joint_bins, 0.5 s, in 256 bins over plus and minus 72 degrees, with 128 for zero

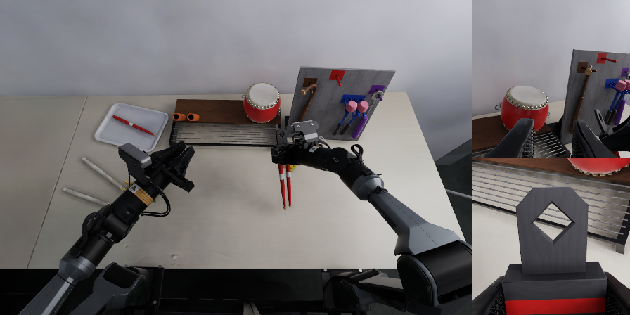R joints 18 88 -55 43 25 -34, 368 -122 183, 53 47 -70, 40 -87 -28, 56. L joints -20 54 -31 48 -22 -58, 280 136 341, 81 -58 -5, -56 -80 21, 22. Camera 0 0 850, 45 3 -89, 2 -100 -2

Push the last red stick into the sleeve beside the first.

119 131 132 113 84 138 38 107 97 135 112 164 157 60
